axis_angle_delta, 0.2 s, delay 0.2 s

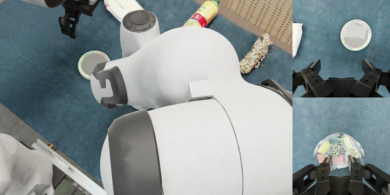R 382 130 54, 0 -1 -100, -1 -100 1, 34. L 425 381 131, 0 0 -100, -98 -17 0, 85. Camera 55 -116 902, 34 24 -91, 58 -82 0

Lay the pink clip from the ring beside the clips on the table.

right position: 0.1 0.2 -0.2; rotation: 0.03 0.05 1.00 1.1; gripper: 3.3
left position: 0.0 0.0 0.0; gripper: 8.5
